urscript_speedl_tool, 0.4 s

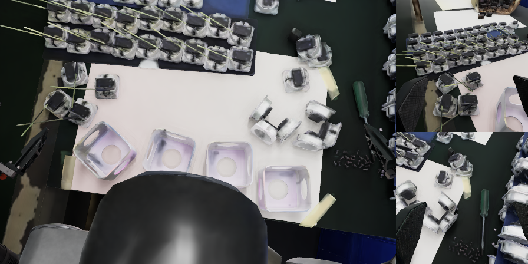R 292 516 111, -20 58 79, 97 -1 25, 82. L -271 530 117, 46 27 85, 88 -3 -47, 82. Camera 703, 0 98 18, 100 0 0

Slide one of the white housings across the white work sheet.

speedl(in_tool([0.000, 0.000, 0.000, 0.00, 0.00, 0.00]), a=5) # right
rq_move(0) # right
speedl(in_tool([-0.031, 0.040, 0.032, -0.12, -0.22, 0.08]), a=5) # left
rq_move(167) # left
